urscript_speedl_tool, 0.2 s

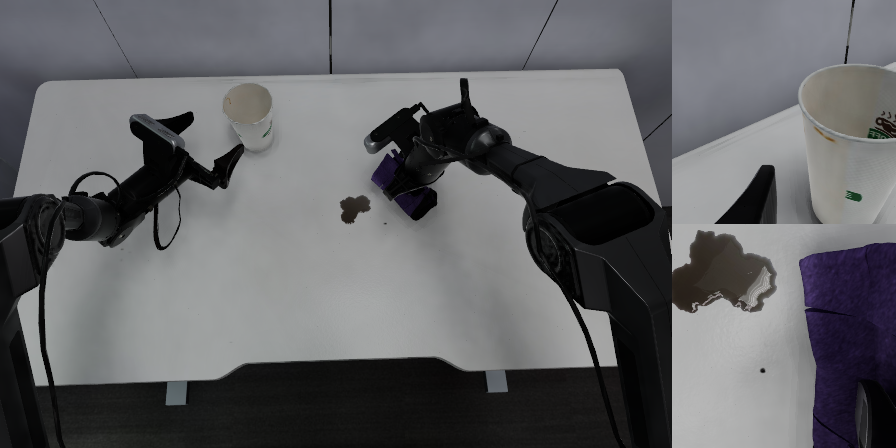R 128 782 385, -8 99 14, 77 -2 64, 17. L -204 728 444, 56 25 79, 82 -2 -57, 99. Camera 858, 0 93 37, 100 0 0

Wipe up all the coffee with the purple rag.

speedl(in_tool([0.030, -0.008, 0.008, -0.01, 0.04, 0.13]), a=5) # right
rq_move(255) # right
speedl(in_tool([0.000, 0.000, 0.000, 0.00, 0.00, 0.00]), a=5) # left
rq_move(0) # left
